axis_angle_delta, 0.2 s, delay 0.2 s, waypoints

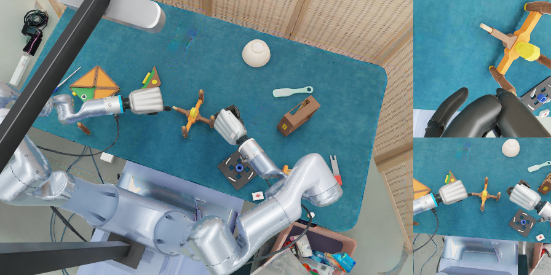R 409 -141 200, 54 4 -84, 10 99 12, 31, tips -22 89 119, -41 114 146, -39 76 93, -50 75 74, -64 75 60. L 362 102 143, 0 -34 -94, 41 -86 31, 32, tips 12 93 122, 34 117 149, 30 72 85, 43 78 70, 57 75 56. Camera 7 -193 1224, 28 10 -95, 34 -94 0

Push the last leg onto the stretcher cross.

right position: 0.4 7.0 -3.4; rotation: -0.12 0.97 0.23 12.4; gripper: 3.7; thumb: 0.1 0.1 -0.2; index: 0.0 0.0 0.0
left position: -3.0 4.6 0.8; rotation: -0.50 0.23 0.84 13.9; gripper: 3.9; thumb: 0.0 0.0 0.0; index: 0.0 0.0 0.0; ring: 0.0 0.0 0.0
